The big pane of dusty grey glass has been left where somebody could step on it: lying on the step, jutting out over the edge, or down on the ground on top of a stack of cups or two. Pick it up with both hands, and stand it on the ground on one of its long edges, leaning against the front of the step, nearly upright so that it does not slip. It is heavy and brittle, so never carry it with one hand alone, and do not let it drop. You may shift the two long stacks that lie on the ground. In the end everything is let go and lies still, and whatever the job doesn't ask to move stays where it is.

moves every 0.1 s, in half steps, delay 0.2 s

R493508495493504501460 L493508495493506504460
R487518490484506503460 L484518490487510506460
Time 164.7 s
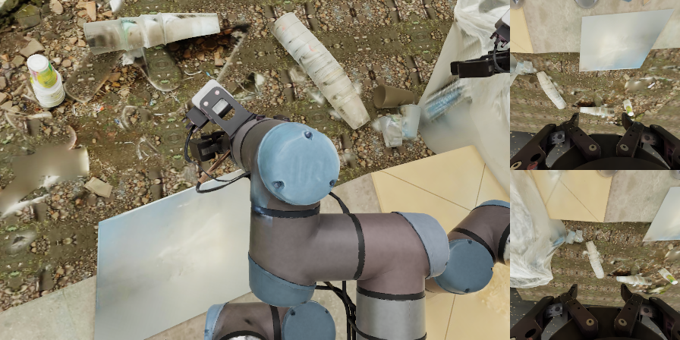C571 R626660360481587545406498465088 L511661318485588545406501467088

R477526485477510504460 L477526485478514508460
R476526487475510505490 L477526485478516508490
R473528483474512503462 L476528484475518508467
R473530483471512503476 L475528482475518508483
R472532482470514502491 L472530482472520508493
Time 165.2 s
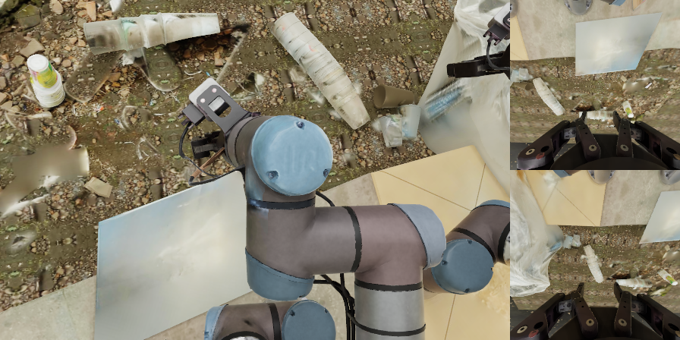C571 R624663359482590539405494469057 L508664317484590540404496472052

R473530483471512503493 L475528482475518508493
R472530482471514503500 L472530482475520505500
R472530482470514502500 L472530482474520503500
R473532481470516502500 L470532480474520503500
R475530482472514500500 L475530482474518503500
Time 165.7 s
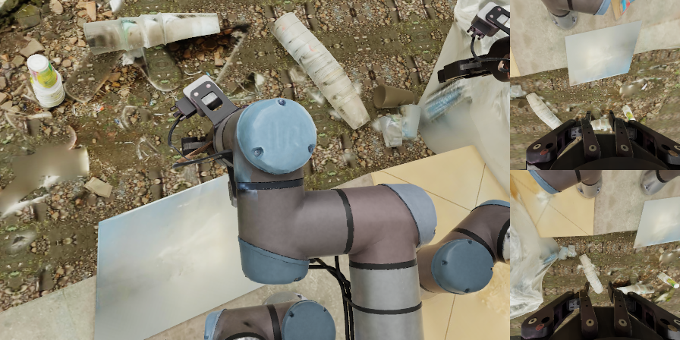C571 R620667356482594528404489475041 L505668314484594530402489481040

R473530481472516500500 L473530481474520503500
R472530482470516499500 L473532481474520501500
R470532480470516499500 L470532480474520501500
R472530482470516499500 L472530482476520499500
R472530482470516499500 L473530483475520498500
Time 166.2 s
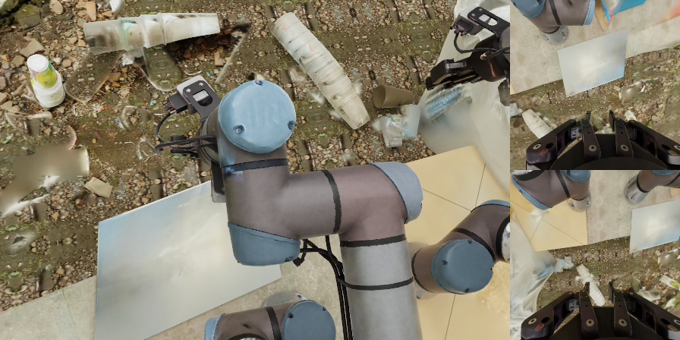C571 R616672353484598513402486486041 L500673311485597518401486494040

R472530482469518497500 L472530482475520498500
R472532482471518496500 L472532482473520496500
R475528482473516496500 L475528482476518496500
R473530483472518495500 L475530482476518494500
R472530482472518495500 L473530481476518494500
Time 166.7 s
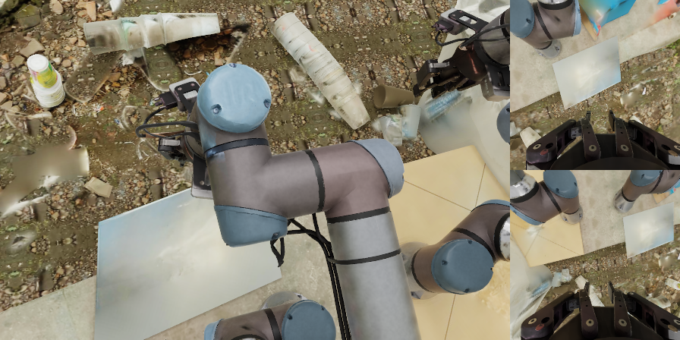C571 R612677351486599499401486497041 L496678308487599506401486506040

R470532480469518494500 L472532482475520492500
R473528483472516495500 L475528482478518492500
R472528482472518495500 L475528482477518491500
R472528482472518492500 L475530482478518490500
R470530480472520492500 L472530482477518488500
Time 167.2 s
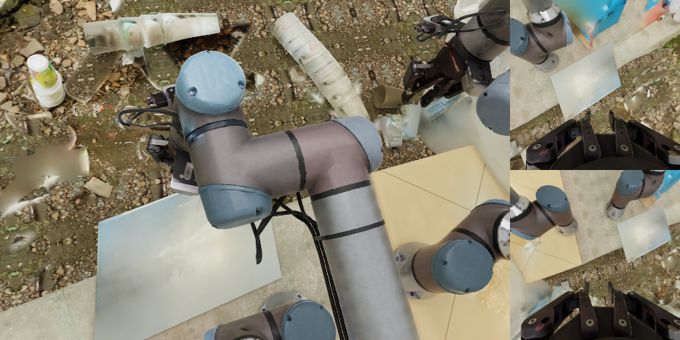C571 R608682348488598486401489507041 L492682306490599495402491518040

R473528483475516492500 L475528482479516491500
R473528483474518491500 L475528482480516488500
R472530482472518492500 L475530482480516488500
R472530482471518490500 L472530482478518487500
R473528483474518491500 L476528484480516488500
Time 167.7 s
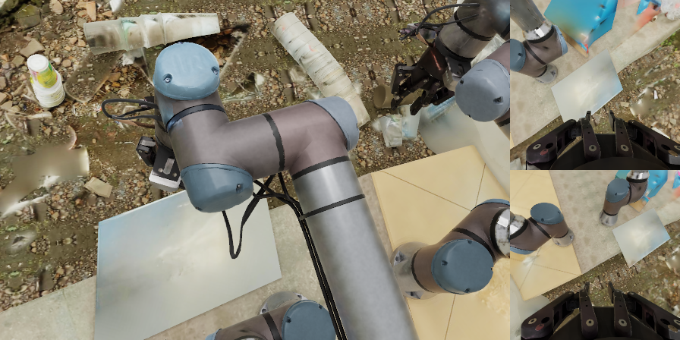C571 R604686345490596473402494518041 L489687303494599484404499527040

R473528483474518491500 L473528483480516485500
R472528482473518489500 L473528483480516485500
R472530482473518489500 L472530482480516483500
R473526483475516489500 L476528484483514486500
R473528483474518488500 L475528482482514484500
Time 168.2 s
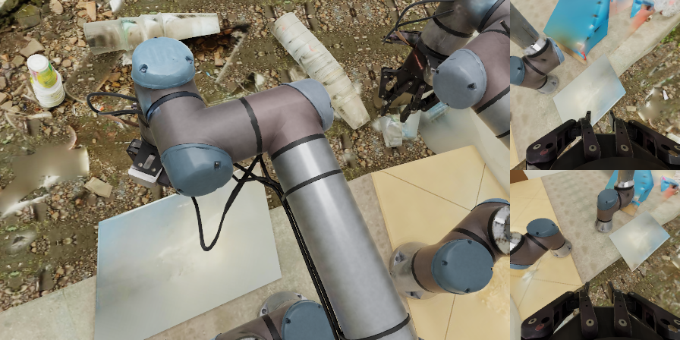C571 R600691343491592461404502527041 L485691300499597474407509535040

R472528482474518488500 L475530482483514483500
R470530483473520486500 L472530482482514481500
R473526483476516487500 L476526484483512483500
R473528483476518487500 L476528484485512482500
R473528483474518485500 L475528482483512480500
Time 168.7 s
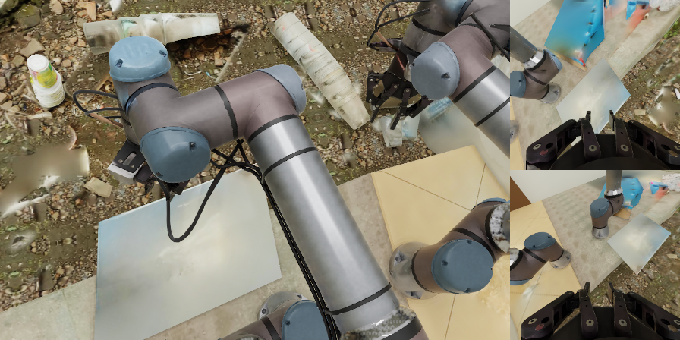C571 R596695340493586450407513535041 L481696298505594465411520540040

R472530482474518485500 L472530482483512480500
R474526485477516485500 L476526484485510482500
R473528483477516485500 L474528485486510480500
R472528485476518484500 L473528483485510479500
R470530483475518482500 L473530483485510476500
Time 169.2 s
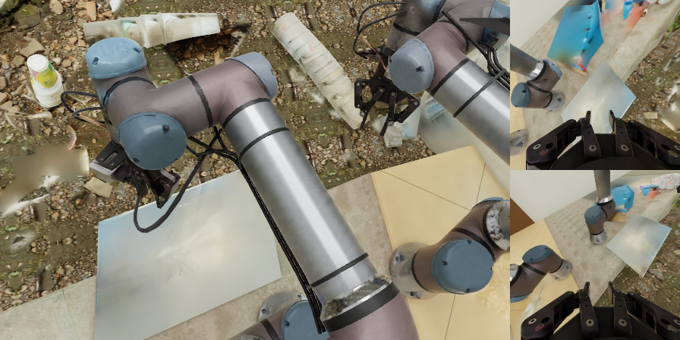C571 R592699337494579439412524541041 L477700295512589457416532543040

R473526483477516485500 L476528484488510479500
R473528483476516484500 L476528484486510478500
R473528483476516484500 L475530482486508478500
R470530483475518482500 L473530483485508476500
R474526485477516485500 L476526484488508479500
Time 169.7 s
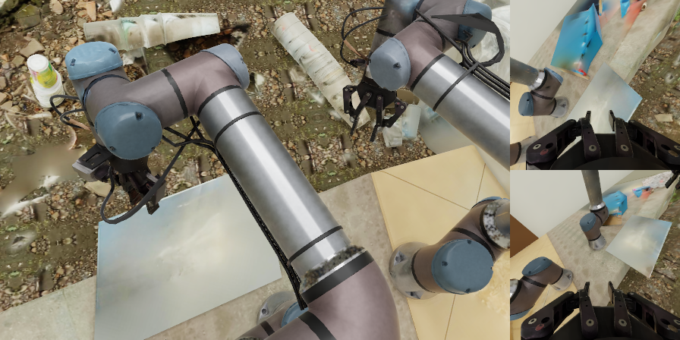C571 R588704335494572431418537544041 L473704293519584449422544545040

R472526485477516482500 L476528484489506478500
R472528485477516482500 L476528484489506478500
R470530483475518479500 L473530483489506475500
R472526485477516482500 L474528485489506478500
R472528485477516482500 L474528485489504475500
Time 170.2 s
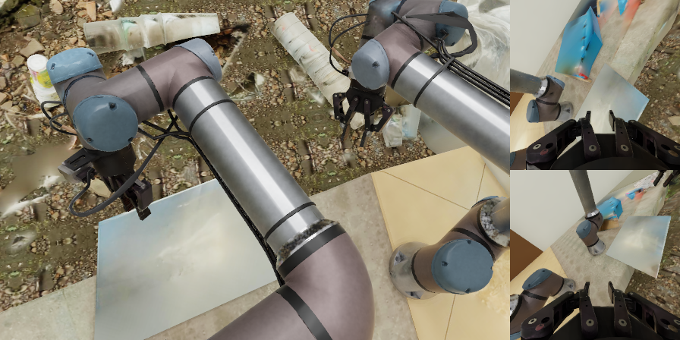C571 R584708332494563423426549546041 L470708290526578443430556545040

R470528483476516481500 L473530483489504475500
R470530483476516481500 L472530482488504473500
R473528483477514482500 L476528484491504476500
R473528483478514480500 L476528484491502476500
R473530483478514480500 L476530484491502476500
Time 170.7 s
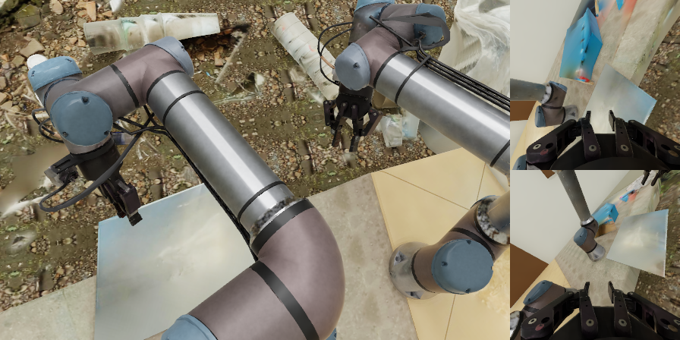C571 R580712330493554416435561545041 L466713287534571438439567543040

R472532482476516478500 L473530483491502474500
R473530483479514481500 L474528485491502476500
R472530482478516480500 L473528483491500474500
R472530482478516480500 L473530483491500474500
R470532480475516479500 L472532482491498474500
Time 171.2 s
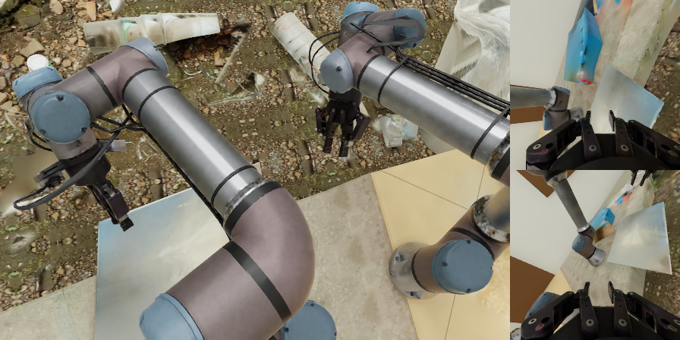C571 R576716328491545411445572542041 L462717285541563434449576540040

R473530483478514480500 L475530482492498475500
R472532482476514481500 L473530483491496476500
R472532482476514481500 L473530483491496476500
R469534482476514481500 L473532483489494478500
R469534482476514481500 L472532482488494476500
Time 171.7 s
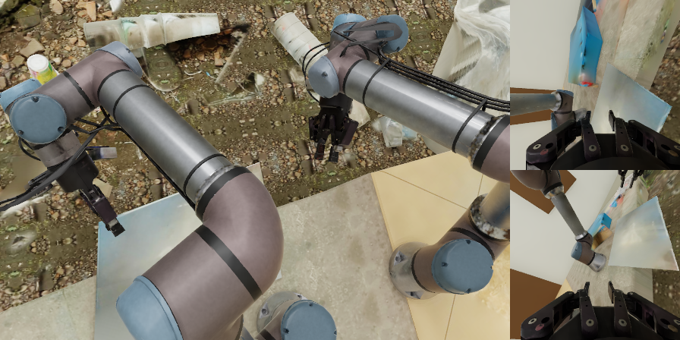C571 R572721325488535407456582537041 L458721282550554432459584536040

R469534482477514482500 L472534482486492478500
R469534482477514482500 L470534480486492478500
R469534482479514484500 L470534480486490480500
R468534480479512484500 L469534482486490480500
R472532482480512485500 L473530483486490483500
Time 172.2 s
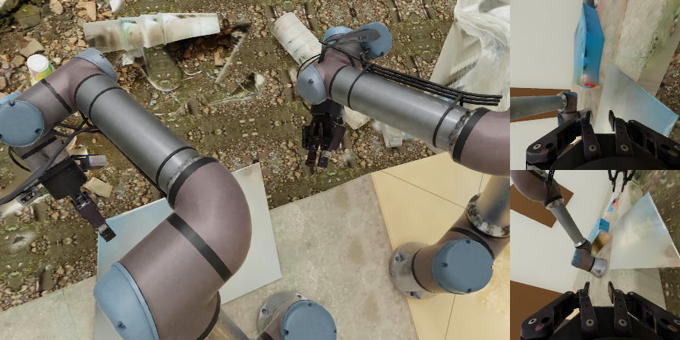C571 R567726323484526405466589529041 L454726280558543431468590529040

R472532482480512485500 L473530483486490483500
R472532482480512485500 L473530483486488483500
R470534480480512485500 L472532482485488482500
R469534482480512485500 L472532482485488482500
R472532482480512485500 L473532483486490483500
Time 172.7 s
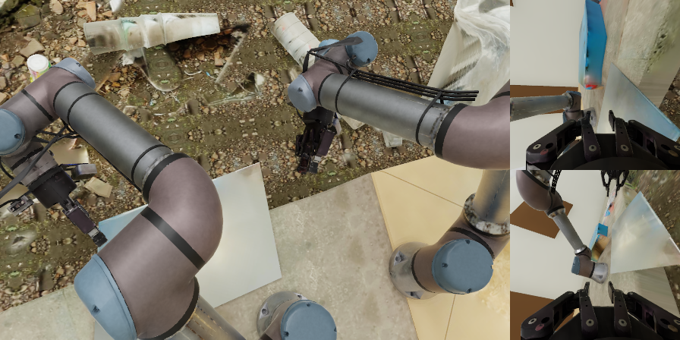C571 R563730320480517404475594522041 L450731277565533431475594521040

R470532483482512484500 L473530483486490483500
R473532483482512484500 L473530483486490483500
R473532483484512484500 L474528485486490483500
R474530485486512486500 L476528487487490485500
R477528485487510487500 L478526487488490486500
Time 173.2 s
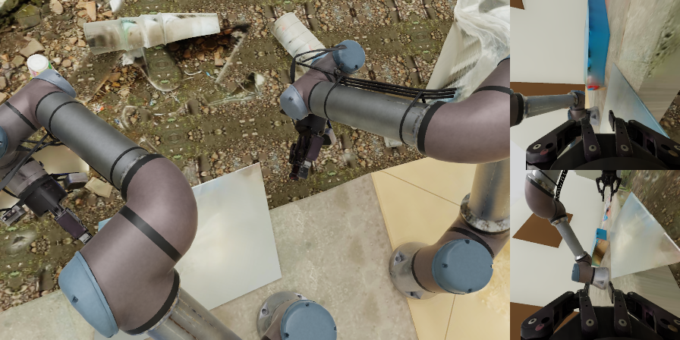C571 R559735318475509404483598514041 L445735274571521433483598513040

R478524487487510487500 L480524488490492488500
R483520489488508489500 L484520490491492489500
R484518490489508491500 L484518490492494491500
R484518490491506492500 L485516492492494491500
R487516490492506491500 L486516493495494491500
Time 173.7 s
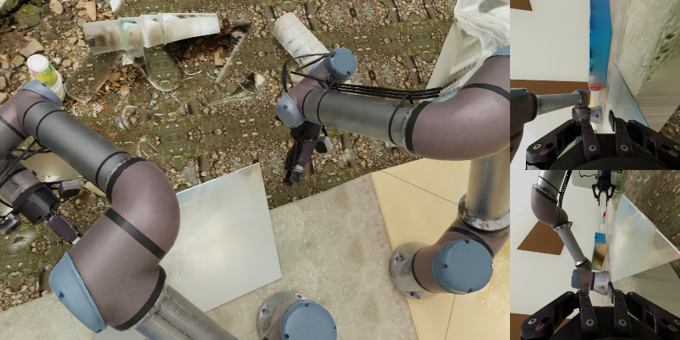C571 R555739316470505405490599508041 L442739273575512435489599507040

R487516490494506492500 L488514492495494491500
R488514492494506492500 L489514493495496491500
R489514493494504492500 L489512493495496494500
R491512495495504494500 L491512495495496494500
R492512494495504494500 L491510495495496494500
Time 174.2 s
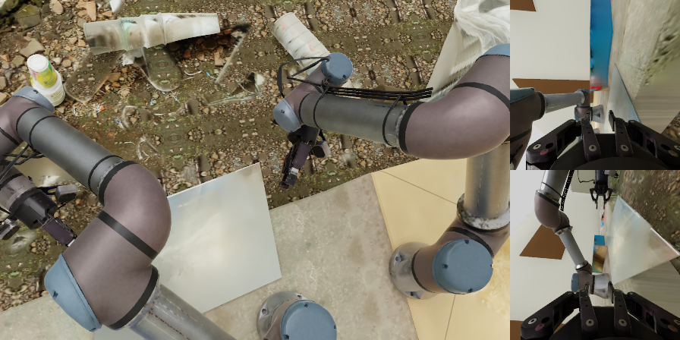C571 R553741314467502406494600505041 L440741271577507437493600503040

R492510494495504494500 L493510495496496495500
R493510495496504495500 L493508495496498495500
R493508495496502495500 L495508497
R493508495495502497500 L495508497497498497500
R493508495495502497500 L495506497497498497500
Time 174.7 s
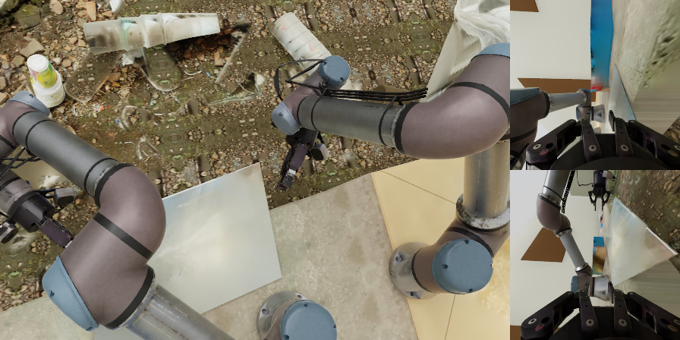C571 R552742314465501406496600502041 L439742271578504438496600501040

R495508497 L495506497497498497500
R493506498497502497500 L495506497496498495500
R493506498 L495506497
R493506498497502497500 L495508497496496495500
R495508497497502497500 L495508497
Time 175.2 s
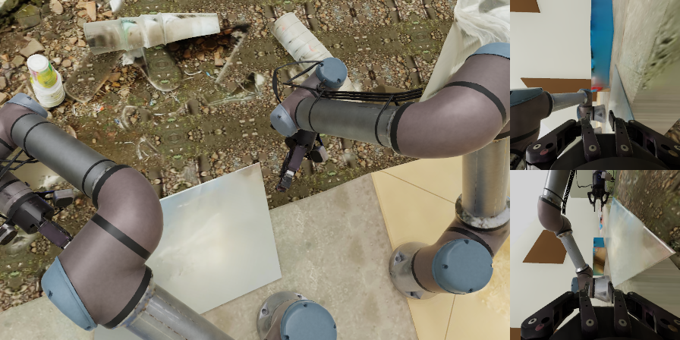C571 R551743313464499407498600500041 L438743270579502439498600500040

R495508497496504495500 L495508497
R495508497496504495500 L495506497497498497500
R496506495 L496506498
R497504497 L499504498
R499502498
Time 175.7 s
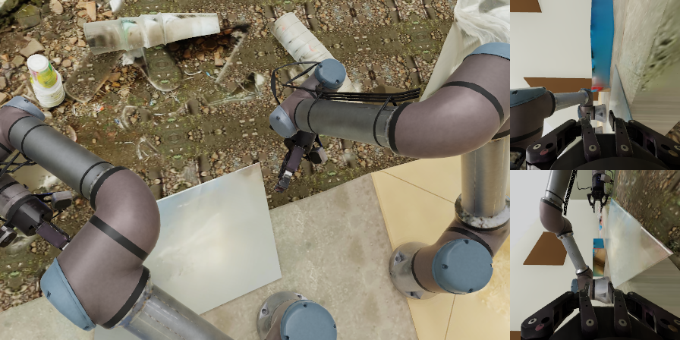C571 R550744313463499407499600499041 L437744270580499440500600498040

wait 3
R499514498 L499512498
R499526498 L499524498
R499536498501500502500 L497534500
R499538498 L498536501501500502500
R499542498 L498538501
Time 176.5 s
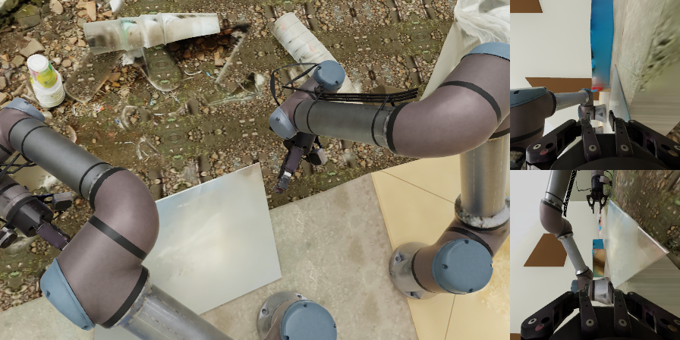C571 R550745313462498407501600498041 L437745269580498440500600498040

R499544498 L498540501
R497546500 L498542501504500502500
R497542500 L500538500
R494544500 L501540502
R492544499 L506542500
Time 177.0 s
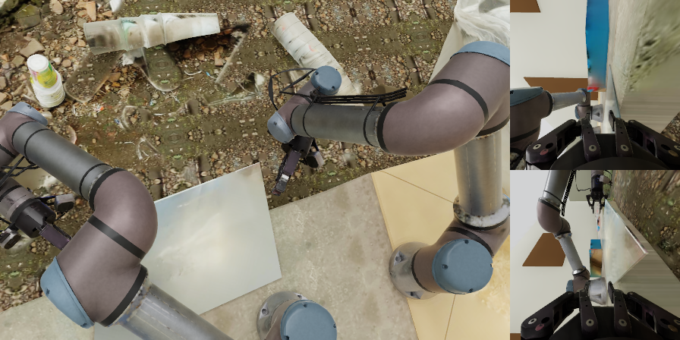C571 R550752312462499407500600499041 L437751270580499440500600498040

R492544499 L506542500
R492542499 L508542501
R486536499 L513536503
R482528497 L518530503
R479524497 L521526503
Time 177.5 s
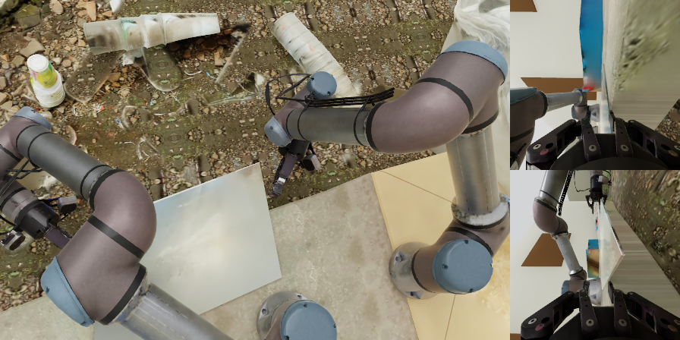C571 R549758312462499407500600498041 L438757269580500440499600499040

R479520497 L523522502
R479516497 L521516503
R479514497 L519512505
R483512499 L517508504
R483508499 L515506503
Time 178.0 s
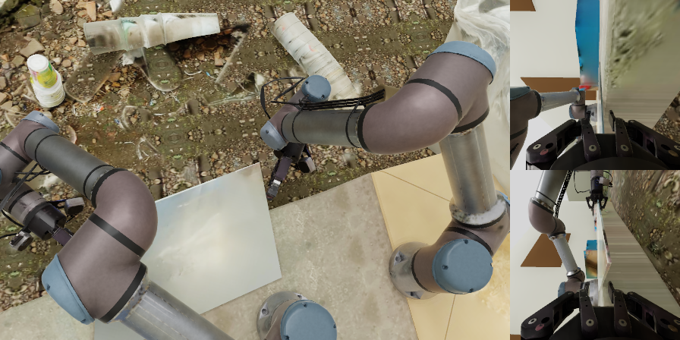C571 R546762312462499407500600498041 L441761269580500440500600499040

R483506499 L515502503
R483504499 L514500504
R485502497 L514500504
R486502499 L514498504
R487500497 L513498503
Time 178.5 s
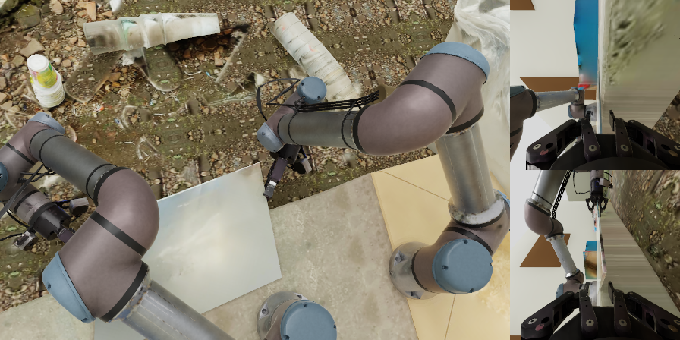C571 R544763311462499407500600499041 L443762270580500440500600499040

R489500499 L511498504
R489500499 L510498502
R489500499 L508498504
R489500499 L508498504
R489500499 L508498504
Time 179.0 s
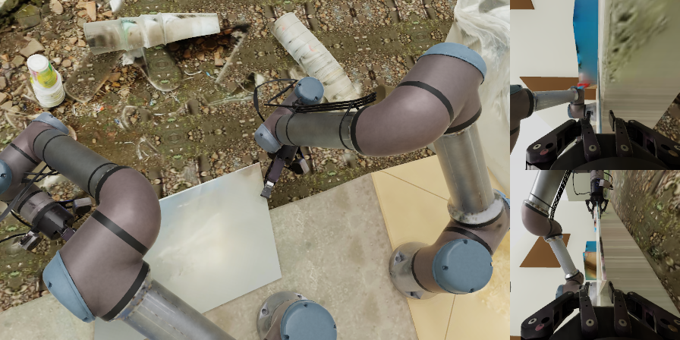C571 R542763311462499407500600499041 L445763270580500440500600499040

R492500499 L508498504
R492500499 L508498504
R492500499 L508498504
R492500499 L508498504
R490500498 L508498504
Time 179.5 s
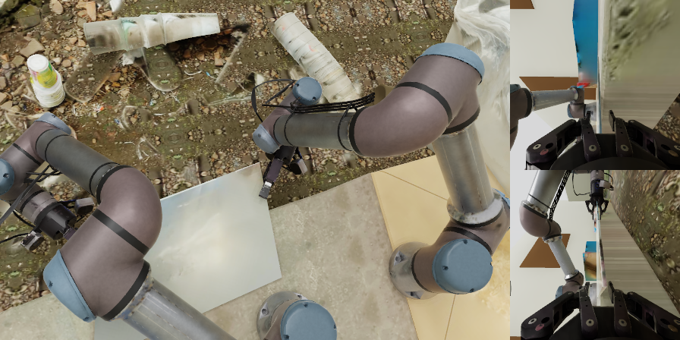C571 R541763311462499407500600499041 L446763270580500440500600499040

R490500498 L510498502
R492500499 L507498502
R494500500 L504496502
R496500501 L503496503
L501496502
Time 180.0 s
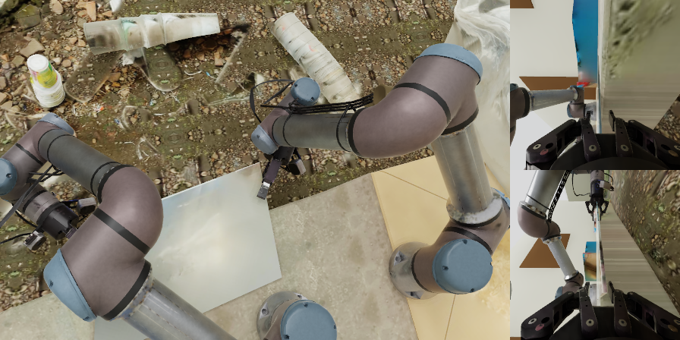C571 R540763310462499407500600499041 L447763270580500440500600499040

L500496503
hold
hold
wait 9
R500500500501500502460 L502502499498500501460
R500500500501500502460 L502502499498500501460
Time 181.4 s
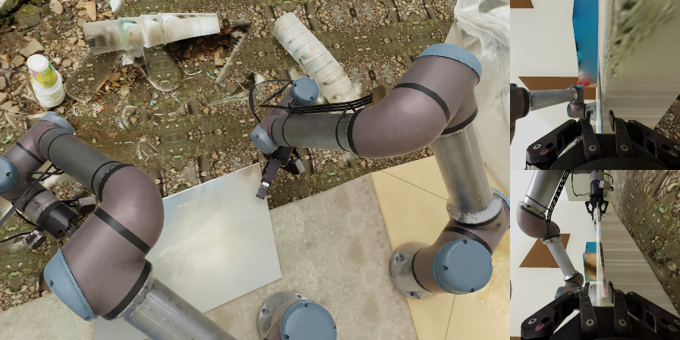C571 R540763311462499407500600499041 L447762270580500440499600500040

R500500500501500502460 L502502499500500500460
hold
R502500499500500500470 L502502499500500500475
R502500499500500500484 L500500500500500500490
R502498499500500500495 L502500499499500498495
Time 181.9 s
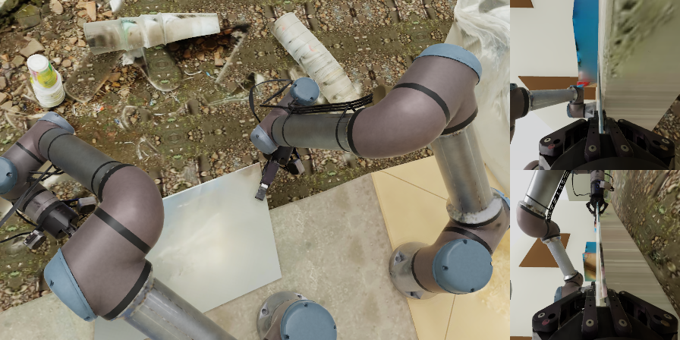C571 R539764311462499407499600499011 L447762270580501440499600500008

R500498500500500500495 L500500500499500498495
R500498500500500500495 L502500499499500498495
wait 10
R498490504 L498488504
R496478508503500500495 L496478508503500503495
R496468511 L495466512
R494460515504500502495 L493458516505500503495
R494456515505500503495 L493452519507500505495
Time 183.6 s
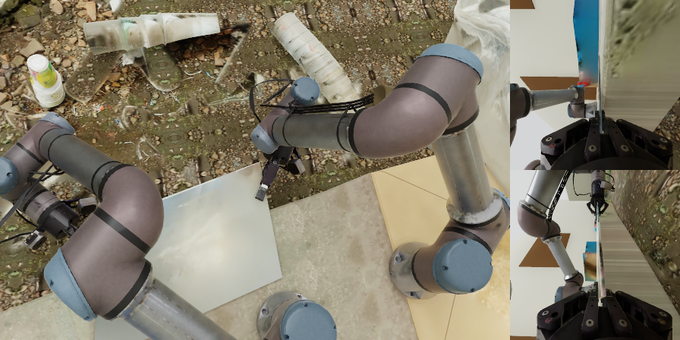C571 R539762311462499407499600500006 L448762270580499440500600499006

R496464514 L494458515505500503494
R494464518507500502495 L493460519508500504494
R492466522508500504495 L491462523509500505494
R489466527511500504495 L489462527512500505494
R489466530512500505495 L487462532514500507494
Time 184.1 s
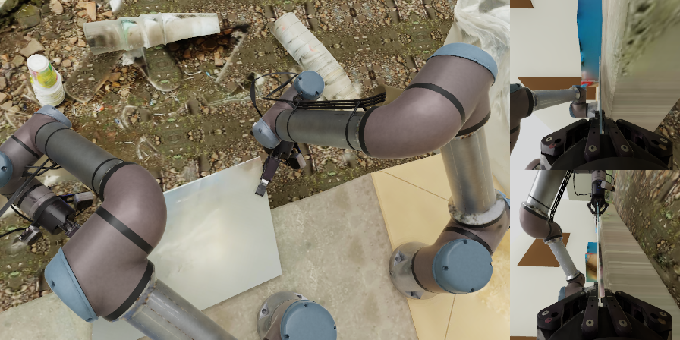C571 R539757313462501407498600502006 L447756272580502440499600501006

R487466532512500505495 L487462534514500507495
R489470527511500504495 L489466530512500505494
R489470527512500505495 L489466530514500507495
R489470530514500504495 L487466532515500506494
R489468530515500506495 L489464533516500507495
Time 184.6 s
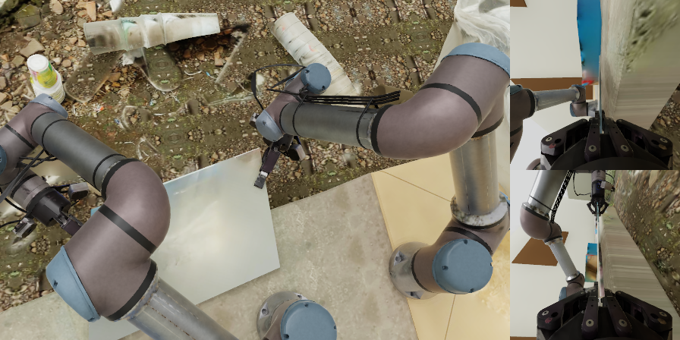C571 R537752317462506408496600508006 L445751276580507440496600507006

R489466533516500507495 L487464534518500509495
R489466533516500507495 L487462534518500509495
R489470530515500506495 L487468532516500507494
R489468527516500507495 L489466530516500507495
R489468527516500507495 L489466530518500509495
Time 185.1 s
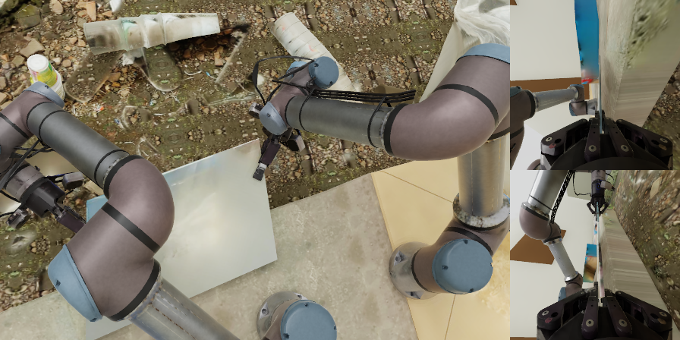C571 R535747321462511408493599515006 L444747281579514441493599515006

R489466527519500507495 L489462530521500509494
R489464530521500509495 L487460532521500509495
R489462530521502509495 L487460532522500510495
R491466526516502507495 L489464527519500507494
R491466523519502507495 L491462526521500509495
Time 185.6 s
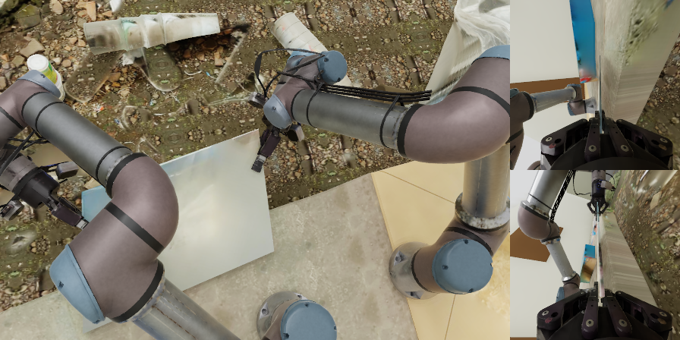C571 R534742325462518409489596524006 L442742285579522442490597523006

R492464522519502507495 L492462525521500509495
R492462522521500509495 L491458526522500510494
R492460522523500509495 L491456526525500511495
R492458522523500509495 L491454526525500511495
R492458522523500509495 L491454526526500512494
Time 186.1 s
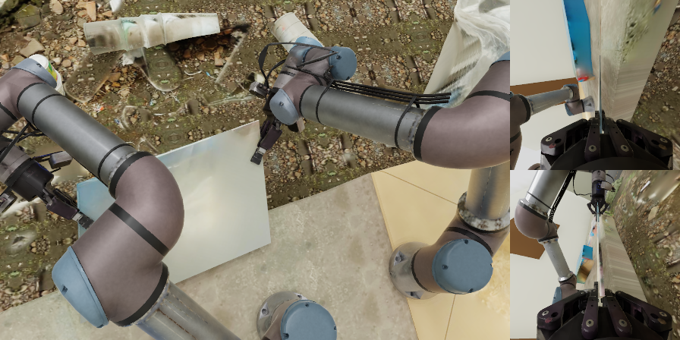C571 R533736328460526412485593534006 L441737288577531445486593533006

R494456521525502511495 L491452523526500512495
R493456519525502511495 L492452522527500511495
R494456518526502509495 L492452522529500512495
R496462517523502509495 L494460518525500511495
R496462514523500509495 L494458515525500511495
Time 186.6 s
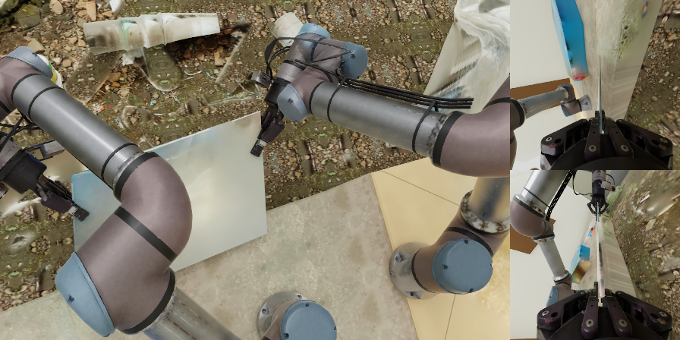C571 R531730331459534416481587545006 L439731292575542449482588544006

R496460514525500511495 L496458514526500512495
R496458511527500511495 L495454512529500512494
R496458511527500511495 L495454512529500512494
R496456508529500512495 L493452511532500513495
R496454508532500513495 L495452509533500514495
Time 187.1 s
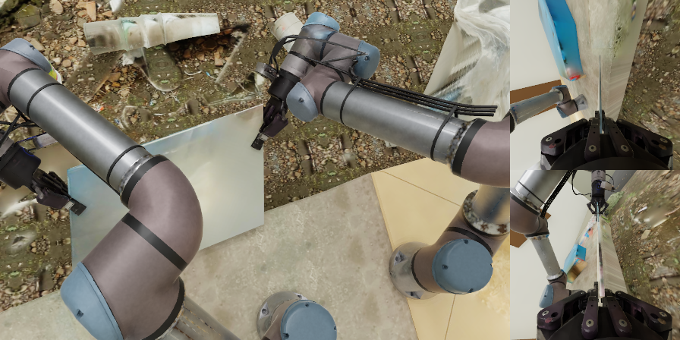C571 R531724334457543421477580556006 L439725294573552455477580555006

R498454507533502514495 L495450509536500514495
R498462504529502512495 L496458508529500512495
R500464500536502514495 L498462504536500514495
R502468499541502518495 L500466500541500518495
R500476497534500513495 L499474498536500514494
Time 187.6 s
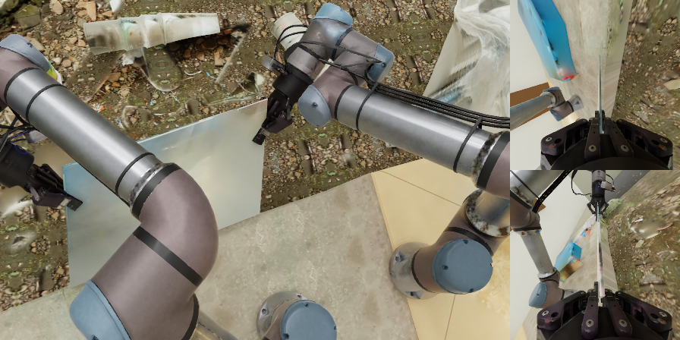C571 R531717335453552428472568568006 L438719295569563464473569567006

R502484499525500511495 L499480498526500512495
R500490500515500506495 L499486498516500507495
R500496500508500504495 L499490498509500505495
L497492500505500503495
L497494500
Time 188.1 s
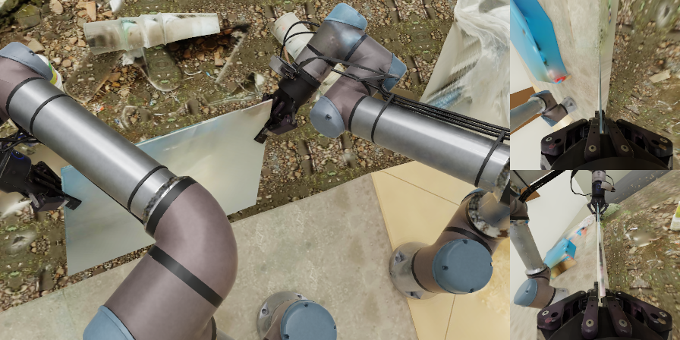C571 R531714334450559437468555577006 L438715295565571474469556577006

L497494500
L497496500
L497496500
L500496500
L500496500
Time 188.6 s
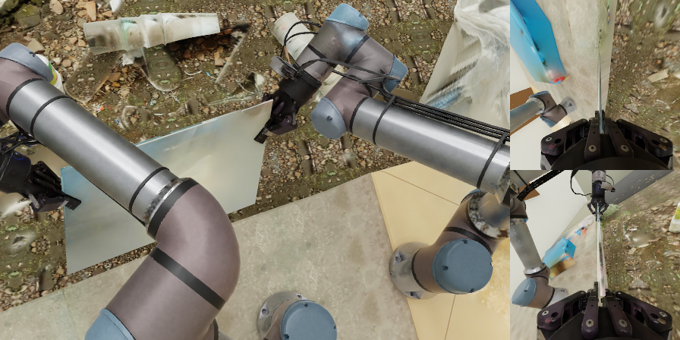C571 R531714334449560438468554578006 L438715295565572475469555578006

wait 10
R504504489508500504495 L502506490508500504495
R507508481518500509495 L506510482518500509495
R511512473526500509495 L509514474527500511495
R514514464529500512495 L513516468529500512495
R515516462529500512495 L513518466529500512495
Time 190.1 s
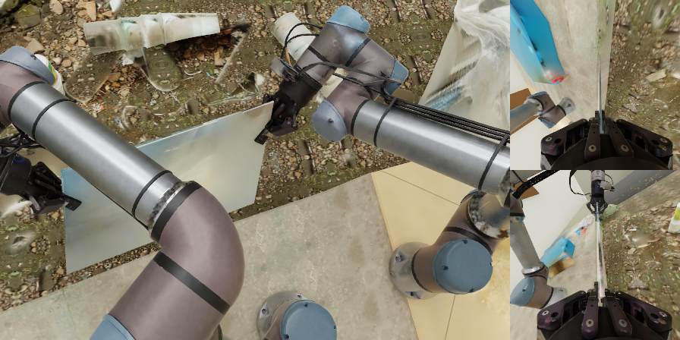C571 R531714333449561439467551579006 L439715295564574478468552579006

R516518460527500511495 L514520464527502511495
R514516464523500509495 L511516470522502510495
R514516464522500508495 L513518468521502509495
R514518464521502509495 L513518468521500509495
R514520464521502509495 L513520466521500509495
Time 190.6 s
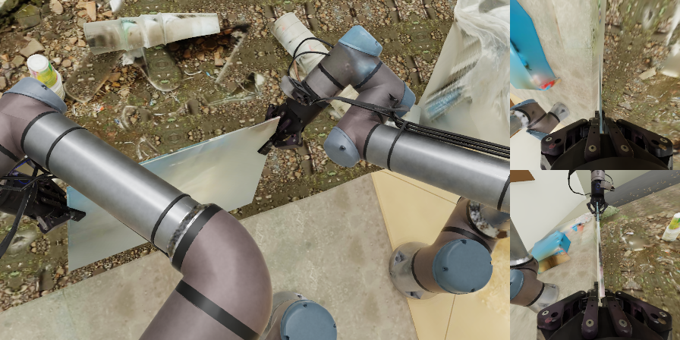C571 R533717328445566448465538586006 L441718290559580489465538586006

R513518468519502507495 L511518470519500507495
R513518468519500507495 L511520470519500507495
R513520468519500507495 L511522470519500507495
R514522467519500507495 L513524468519500507495
R512520471516500507495 L511522473516500507495
